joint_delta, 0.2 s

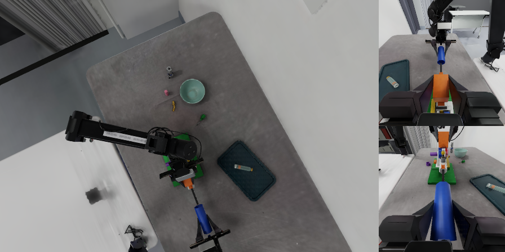R joints -29 118 81 -84 -57 -128, 322 -315 96, 9 86 -50, 99 -11 -1, 38. L joints -40 122 106 -31 47 39, 343 -138 182, -10 -85 -52, -99 12 0, 30. Camera 413 -17 936, 5 10 -99, 88 -47 0

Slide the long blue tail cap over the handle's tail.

R524481473538483535462 L500504475528500500470
